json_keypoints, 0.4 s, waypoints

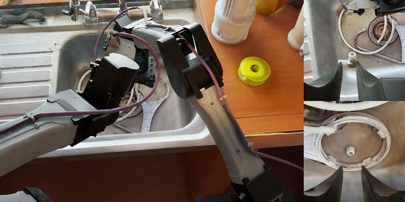R 446 -37 -149, 4 2 -100, 99 -12 4, 25. L 292 90 80, 84 3 -54, -18 -92 -34, 18. Camera -117 4 701, 50 -4 -87, -8 -100 0
{"right": {"points": [441.4, -38.9, -28.7, 423.7, -33.9, -149.4, 468.4, -39.2, -147.8]}, "left": {"points": [191.3, 85.6, 144.9, 288.6, 71.9, 73.5, 295.6, 107.4, 86.5]}}

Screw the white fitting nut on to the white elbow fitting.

{"right": {"points": [440.0, -44.0, -57.4, 420.2, -39.8, -177.7, 463.6, -47.2, -177.1]}, "left": {"points": [191.3, 85.6, 144.9, 290.2, 80.5, 76.6, 293.9, 98.9, 83.3]}}
